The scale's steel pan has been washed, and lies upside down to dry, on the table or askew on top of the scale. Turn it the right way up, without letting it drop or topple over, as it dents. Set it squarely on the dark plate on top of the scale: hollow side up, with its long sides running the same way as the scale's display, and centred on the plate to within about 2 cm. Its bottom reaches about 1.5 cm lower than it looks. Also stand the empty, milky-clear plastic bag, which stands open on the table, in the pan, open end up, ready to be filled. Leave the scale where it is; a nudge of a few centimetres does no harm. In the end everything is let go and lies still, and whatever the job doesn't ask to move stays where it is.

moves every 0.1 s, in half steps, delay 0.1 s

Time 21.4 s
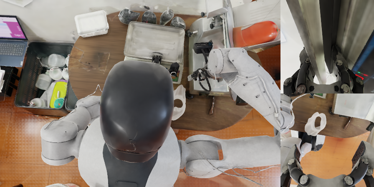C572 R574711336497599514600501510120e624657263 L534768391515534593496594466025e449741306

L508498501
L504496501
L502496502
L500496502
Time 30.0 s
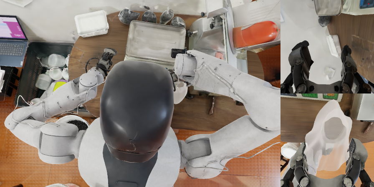C572 R552735345499599512600501493089e594632283 L472744378532547582483588456067e384724287

R476450612
R473462618504498499490
R473480620e456536578
R471490623e458550584
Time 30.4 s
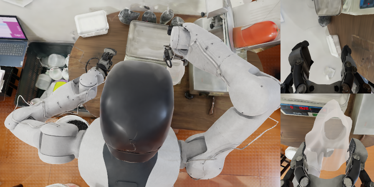C572 R548725367500599514600501494089e583634293 L472744378532547582483588456067e384724287

R469504621502498502490
R467510621
R473520616
R474530612502498500490
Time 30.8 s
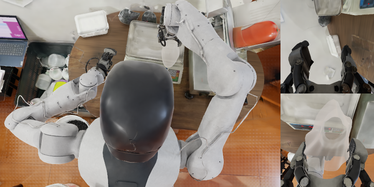C572 R542725391499599515600502495089e572645309 L472744378532547582483588456067e384724287

R479542591
R482548577e440610552
R488544550
R488540530
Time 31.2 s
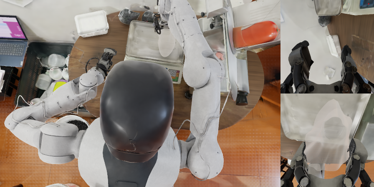C572 R539733409500599515600501496089e560663320 L472744378532547582483588456067e384724287

R494520515
R497510508
R499504504
hold
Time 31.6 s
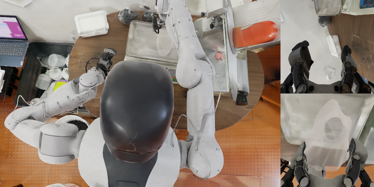C572 R538736412499599515600502495089e556671323 L472744378532547582483588456067e384724287

hold
hold
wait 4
R500500500500500500532
R500500498500500500532
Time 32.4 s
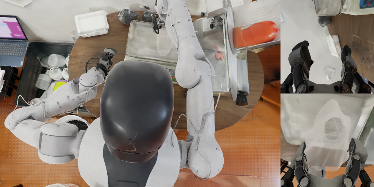C572 R537737412499599515600502496092e556672323 L472744378532547582483588456067e384724287

R500500500500500500525
R502496502502500500507
R500496502
hold
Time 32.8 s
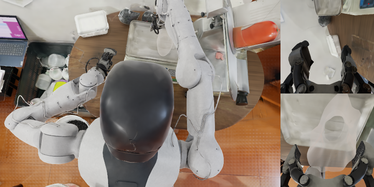C572 R537737412500599516600501496119e556671323 L472744378532547582483588456067e384724287

hold
R499472494
R500446488
R500430486
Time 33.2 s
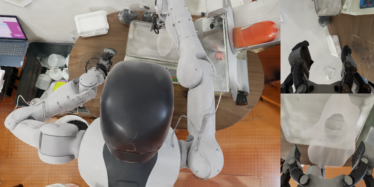C572 R537734411500599515600501496119e557669322 L472744378532547582483588456067e384724287

R500430482
R502430471
R504428465
R507426457
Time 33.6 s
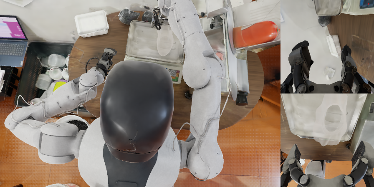C572 R538720406499599516600501496119e560658318 L472744378532547582483588456067e384724287

R506426451
R504454471
R501484490
R499504496
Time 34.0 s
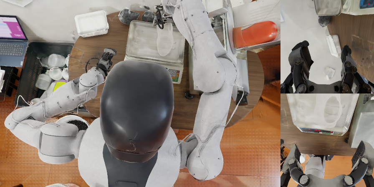C572 R539709399499599516600501496119e564647312 L472744378532547582483588456067e384724287

hold
hold
hold
hold
